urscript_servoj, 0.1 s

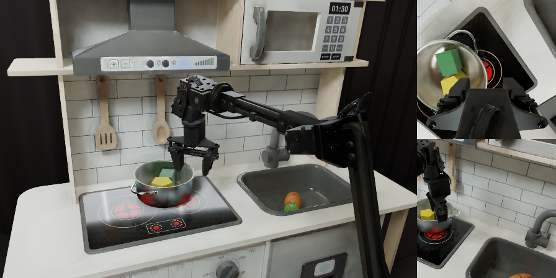R joints 17 19 -21 -7 87 58, 379 92 83, 10 -9 -99, -66 -75 0, 45. Camera -188 336 384, 84 -40 -37, -42 -91 4
servoj([0.2888, 0.3372, -0.3668, -0.1250, 1.5248, 1.0108])
rq_move(32)

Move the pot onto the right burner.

servoj([0.2888, 0.3372, -0.3679, -0.1259, 1.5266, 1.0111])
rq_move(40)
